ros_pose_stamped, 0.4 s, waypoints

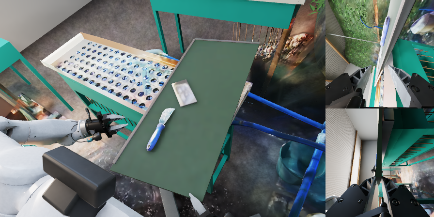R 178 -64 61, 52 85 -2, -5 1 -100, 10. L 331 317 84, 60 -79 -6, -18 -7 -98, 43. Camera 66 -187 744, 45 44 -78, 47 -85 -21
right_pose: {position: {x: 0.1780, y: -0.0640, z: 0.0606}, orientation: {x: -0.682, y: 0.207, z: -0.175, w: 0.679}}
right_gripper: {position: 0.0101}
left_pose: {position: {x: 0.3314, y: 0.3169, z: 0.0836}, orientation: {x: -0.295, y: 0.664, z: -0.668, w: 0.158}}
left_gripper: {position: 0.0429}

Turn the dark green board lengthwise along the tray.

right_pose: {position: {x: 0.1792, y: -0.0652, z: 0.0644}, orientation: {x: -0.677, y: 0.207, z: -0.177, w: 0.684}}
right_gripper: {position: 0.0000}
left_pose: {position: {x: 0.3355, y: 0.3076, z: 0.0615}, orientation: {x: -0.193, y: 0.692, z: -0.674, w: 0.173}}
left_gripper: {position: 0.0416}
